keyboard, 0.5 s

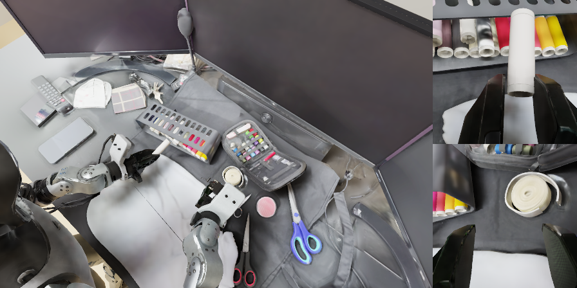R 2 655 210, 23 56 80, 76 41 -50, 41. L -178 685 322, 74 36 56, 65 -23 -72, 16. Camera 781, -1 89 46, 100 1 0

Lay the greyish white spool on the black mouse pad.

R> a17 r16 w10 i5 q6 j10 L> d59 r19 s26 k1 e15 l13 x6
